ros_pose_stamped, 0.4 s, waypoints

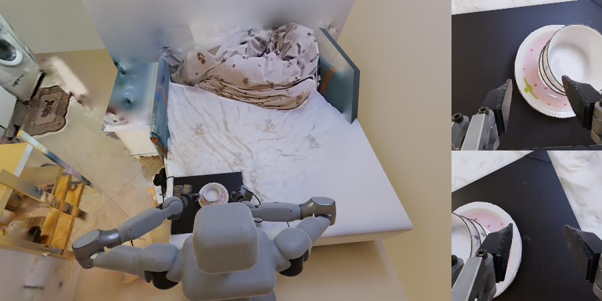R 407 -93 179, 58 4 -81, -30 -92 -26, 50. L 415 166 200, 47 -24 -85, -17 -97 18, 49. Camera -83 -5 1455, 54 -3 -84, -9 -100 -2
right_pose: {position: {x: 0.4066, y: -0.0935, z: 0.1792}, orientation: {x: -0.933, y: 0.185, z: -0.297, w: 0.081}}
right_gripper: {position: 0.0500}
left_pose: {position: {x: 0.4149, y: 0.1658, z: 0.2005}, orientation: {x: 0.959, y: -0.059, z: 0.254, w: 0.111}}
left_gripper: {position: 0.0487}

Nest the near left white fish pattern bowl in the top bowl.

right_pose: {position: {x: 0.4064, y: -0.0935, z: 0.1791}, orientation: {x: -0.933, y: 0.185, z: -0.297, w: 0.081}}
right_gripper: {position: 0.0506}
left_pose: {position: {x: 0.4150, y: 0.1632, z: 0.2029}, orientation: {x: 0.959, y: -0.061, z: 0.253, w: 0.114}}
left_gripper: {position: 0.0498}
